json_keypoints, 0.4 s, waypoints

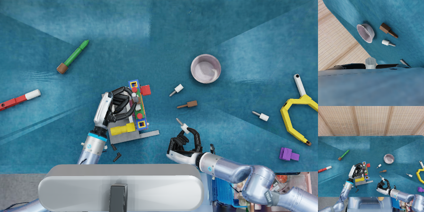R 323 -116 167, 85 -16 -51, -29 66 -70, 17, tips -14 95 110, -33 107 139, -35 76 91, -47 74 74, -61 70 60. L 401 38 250, 23 -92 31, 97 25 1, 13, tips 7 97 111, 29 106 142, 31 83 91, 43 84 73, 56 79 58. Camera 235 -33 1152, 16 0 -99, 1 -100 0
{"right": {"points": [221.4, -96.3, 228.1, 328.2, -127.8, 179.8, 317.4, -103.6, 154.2], "thumb": [-14.1, 95.5, 110.3], "index": [-32.6, 107.0, 139.1], "middle": [-34.7, 76.3, 90.9], "ring": [-47.1, 74.2, 74.3], "little": [-60.6, 69.5, 60.1]}, "left": {"points": [373.2, 148.6, 212.7, 416.7, 41.8, 249.9, 384.9, 33.8, 249.5], "thumb": [6.5, 97.0, 111.2], "index": [29.1, 106.1, 141.9], "middle": [30.6, 83.4, 90.8], "ring": [42.9, 84.4, 72.6], "little": [56.4, 78.9, 58.2]}}

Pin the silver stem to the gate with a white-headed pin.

{"right": {"points": [250.9, -88.3, 220.8, 369.2, -81.8, 199.1, 363.8, -74.5, 181.3], "thumb": [-14.2, 95.4, 110.5], "index": [-32.6, 106.9, 139.1]}, "left": {"points": [373.2, 148.6, 213.1, 410.4, 40.2, 250.1, 391.0, 35.3, 249.8], "thumb": [6.5, 97.0, 111.3], "index": [29.0, 105.8, 141.7]}}
